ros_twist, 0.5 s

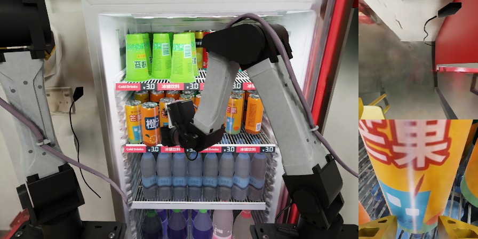R 396 55 31, 88 31 -35, 33 -94 1, 31. L 270 402 308, 48 4 -87, 3 -100 -3, 94. Camera -310 2 371, 93 3 -38, 3 -100 -1

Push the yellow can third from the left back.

right_twist: {linear: {x: 0.071, y: -0.014, z: 0.001}, angular: {x: 0.03, y: 0.00, z: -0.23}}
right_gripper: {position: 0.032}
left_twist: {linear: {x: 0.000, y: 0.000, z: 0.000}, angular: {x: 0.00, y: 0.00, z: 0.00}}
left_gripper: {position: 0.094}
